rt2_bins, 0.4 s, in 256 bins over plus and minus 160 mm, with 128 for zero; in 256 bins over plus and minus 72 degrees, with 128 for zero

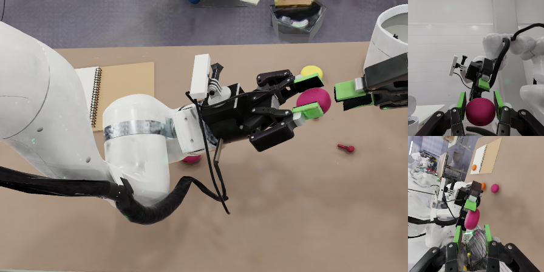R 397 -125 261, 12 89 -43, 36 -44 -82, 41. L 402 -81 258, -9 -87 48, -99 10 0, 48. Camera -12 18 694, 61 10 -78, 7 -99 -8

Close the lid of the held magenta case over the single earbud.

0 128 131 128 135 162 114 126 128 128 128 128 128 128 226
